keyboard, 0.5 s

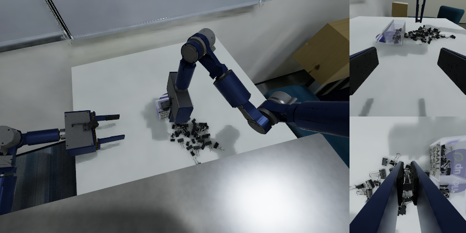R -10 566 339, -17 99 -3, -20 0 98, 8. L -219 570 302, 87 35 34, 36 0 -93, 86. Base. Head -14 58. Camera 655, 0 85 52, 100 0 0

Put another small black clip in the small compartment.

R> a8 w28 k1 q1 j3 x7
